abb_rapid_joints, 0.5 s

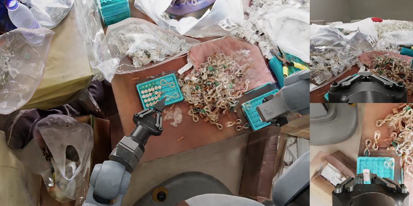R joints -83 -30 -10 129 33 -18 -11, 156 -405 46, 0 0 -100, 99 -17 0, 15. L joints 55 -66 17 -109 -14 22 16, 367 -173 106, 40 -85 -34, -91 -42 0, 0. Camera 168 -2 1117, 20 -13 -97, -56 -83 0
T_ROB_R: MoveAbsJ [-83.0,-29.7,-10.3,129.0,32.9,-18.4,-10.8], vmax, fine, tool0;
T_ROB_R: g_MoveTo 14.7;
T_ROB_L: MoveAbsJ [55.2,-65.5,16.9,-108.7,-14.0,22.2,16.1], vmax, fine, tool0;
T_ROB_L: g_MoveTo 0.0;

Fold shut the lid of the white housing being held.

T_ROB_R: MoveAbsJ [-84.3,-28.1,-9.1,128.1,32.1,-19.3,-10.7], vmax, fine, tool0;
T_ROB_R: g_MoveTo 11.5;
